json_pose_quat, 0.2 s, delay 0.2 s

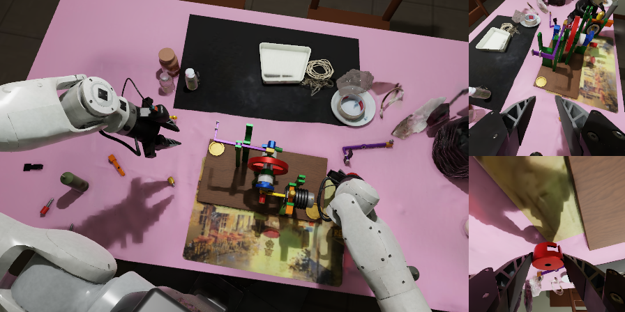R 536 -179 49, 53 -8 -85, 15 99 0, 49. L 338 290 204, 34 -43 -84, -78 -63 0, 33. Camera 152 -5 960, 28 17 -95, 53 -85 0
{"right": {"position": [0.536, -0.179, 0.049], "rotation": [0.277, 0.072, 0.958, -0.018], "gripper": 0.049}, "left": {"position": [0.338, 0.290, 0.204], "rotation": [0.123, 0.864, -0.414, 0.258], "gripper": 0.033}}

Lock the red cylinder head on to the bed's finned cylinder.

{"right": {"position": [0.520, -0.181, 0.047], "rotation": [0.215, 0.106, 0.970, 0.034], "gripper": 0.007}, "left": {"gripper": 0.034}}
